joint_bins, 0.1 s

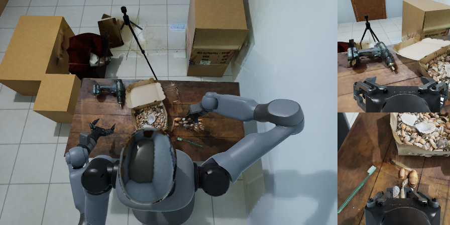R joints -129 -40 66 110 39 -9 -38, 341 -149 82, -10 35 -93, 95 32 1, 25. L joints 108 -80 -73 -135 -13 34 43, 307 340 156, 79 -19 -58, -25 -97 -3, 103. Camera -8 -49 1211, 34 1 -94, 4 -100 0

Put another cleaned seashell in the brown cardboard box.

127 133 123 127 121 132 130 62 128 128 128 128 128 128 128 255
